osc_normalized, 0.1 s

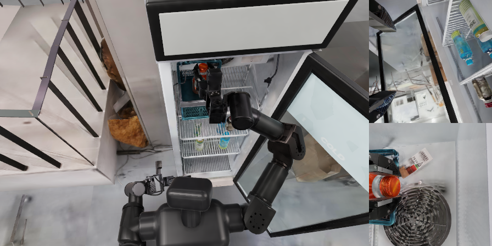R 560 -103 853, 99 6 -9, 6 -100 -1, 38. L 287 -19 219, 18 -93 -32, -28 -36 89, 106. Camera -86 9 1480, 52 -2 -86, -8 -100 -3

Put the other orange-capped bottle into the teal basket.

[0.036, 0.003, -0.150, -0.002, 0.053, -0.013, 0.60, 0.000, 0.000, 0.000, 0.000, 0.000, 0.000, -1.00]
